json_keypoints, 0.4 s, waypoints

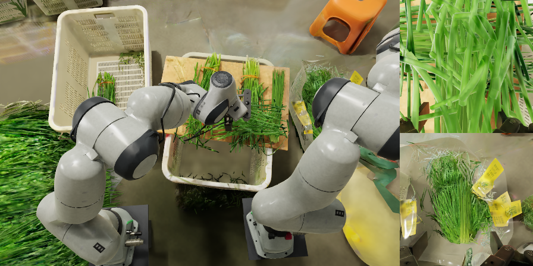R 463 -765 538, 20 0 -98, -1 -100 0, 87. L 414 -189 391, -2 -17 -98, -99 13 0, 87. Camera -27 -32 1526, 32 -2 -95, -7 -100 0
{"right": {"points": [439.1, -765.1, 655.6, 463.2, -711.4, 538.2, 462.5, -818.1, 537.7]}, "left": {"points": [416.2, -167.9, 509.2, 360.6, -181.5, 390.9, 466.9, -195.6, 391.2]}}

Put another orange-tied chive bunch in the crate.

{"right": {"points": [439.0, -765.2, 655.6, 463.2, -711.7, 538.2, 462.6, -818.0, 537.8]}, "left": {"points": [416.1, -168.2, 509.2, 380.3, -184.2, 391.0, 446.9, -193.0, 391.1]}}
